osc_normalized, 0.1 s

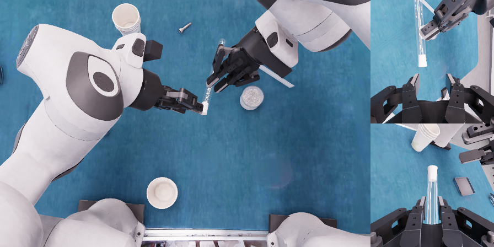R 362 3 150, -48 62 -63, 23 77 59, 18. L 282 67 212, -4 -69 -72, -11 -72 69, 43. Camera 122 57 850, 19 2 -98, 7 -100 0

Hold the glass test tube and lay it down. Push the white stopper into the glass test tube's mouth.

[-0.050, 0.033, -0.087, -0.151, -0.015, 0.057, 0.99, -0.021, 0.073, 0.048, 0.005, 0.001, 0.003, 0.00]
